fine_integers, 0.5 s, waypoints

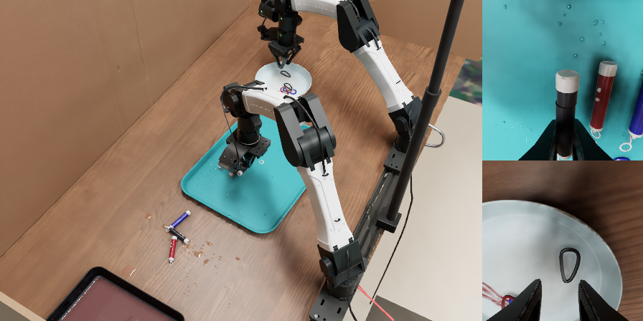R 459 -395 53, -1 1 -100, -29 -96 0, 29. L 359 33 47, -1 1 -100, 100 -7 -1, 12. Camera -74 849 1120, 32 -57 -76, -87 -49 0
45894,-39471,5270,-31032,4531,94,2922,35878,3345,4719,-22884,-21269,50,1167

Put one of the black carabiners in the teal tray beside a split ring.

45487,-40179,4656,-30953,4928,289,3016,35634,2452,4271,-22834,-21278,119,476
